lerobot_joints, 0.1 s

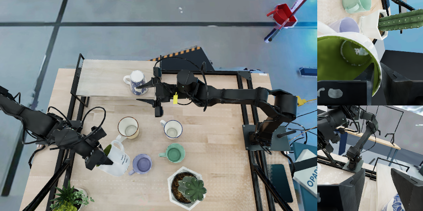R joints -17 106 72 28 -19 -19, 113 92 285, -4 99 -10, 95 6 30, 40. L joints -25 51 44 -26 3 -82, -139 186 241, -40 -73 -55, -35 -43 83, 7. Camera -171 5 899, 36 2 -93, 3 -100 -1
{"right_j1.pos": -17.4, "right_j2.pos": 105.7, "right_j3.pos": 72.4, "right_j4.pos": 28.0, "right_j5.pos": -19.4, "right_j6.pos": -19.0, "right_grip.pos": 50, "left_j1.pos": -24.8, "left_j2.pos": 50.7, "left_j3.pos": 44.2, "left_j4.pos": -25.9, "left_j5.pos": 2.9, "left_j6.pos": -81.8, "left_grip.pos": 9}

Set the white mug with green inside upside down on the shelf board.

{"right_j1.pos": -16.1, "right_j2.pos": 104.5, "right_j3.pos": 66.0, "right_j4.pos": 37.9, "right_j5.pos": -23.7, "right_j6.pos": -24.3, "right_grip.pos": 50, "left_j1.pos": -20.5, "left_j2.pos": 45.3, "left_j3.pos": 39.6, "left_j4.pos": -17.6, "left_j5.pos": 5.5, "left_j6.pos": -79.7, "left_grip.pos": 0}
